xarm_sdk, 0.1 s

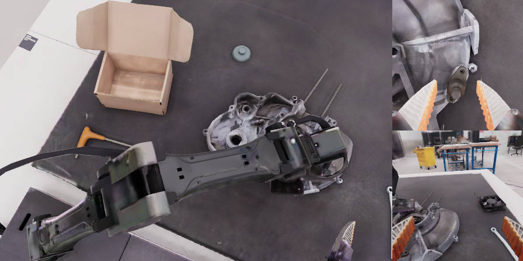R 242 -296 196, 100 -4 -8, -5 -100 -5, 90. L 327 -150 69, 9 -31 -95, -96 -28 0, 40. Camera 134 3 750, 31 12 -94, 37 -93 0
right.set_servo_cartesian([241.6, -295.7, 196.4, -145.8, -84.5, -36.8])
right.set_gripper_position(850)
left.set_servo_cartesian([327.2, -150.2, 68.5, 179.8, -18.8, -73.9])
left.set_gripper_position(375)

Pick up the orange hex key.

right.set_servo_cartesian([241.6, -295.7, 196.6, -145.6, -84.6, -37.0])
left.set_servo_cartesian([327.1, -150.2, 86.4, 179.8, -18.4, -73.9])
left.set_gripper_position(381)
